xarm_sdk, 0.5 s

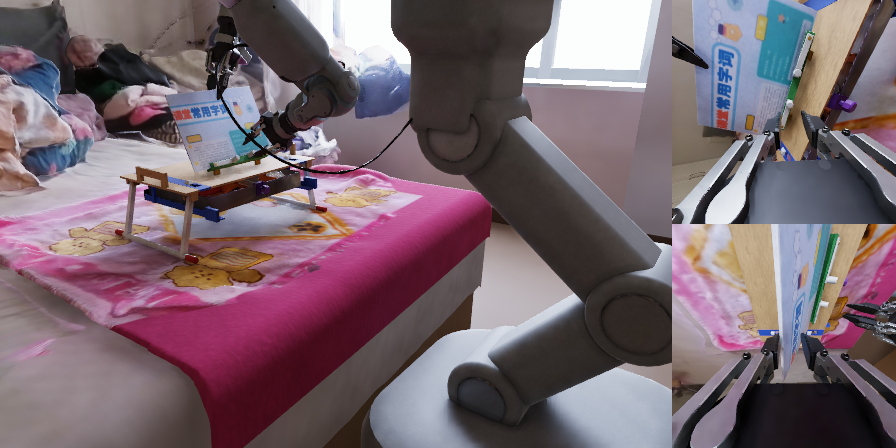R 620 89 329, -3 39 -92, -100 -4 1, 30. L 474 116 217, 87 2 -50, -46 -35 -82, 27. Camera -461 948 466, 59 -73 -33, -78 -63 0
right.set_servo_cartesian([619.9, 89.2, 329.4, 179.1, 23.0, -88.2])
right.set_gripper_position(257)
left.set_servo_cartesian([473.9, 115.6, 217.4, -121.3, -17.2, -78.4])
left.set_gripper_position(232)

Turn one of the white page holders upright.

right.set_servo_cartesian([635.9, 72.1, 360.3, 179.4, 23.1, -88.3])
right.set_gripper_position(261)
left.set_servo_cartesian([473.9, 115.6, 217.3, -121.4, -17.2, -78.4])
left.set_gripper_position(240)
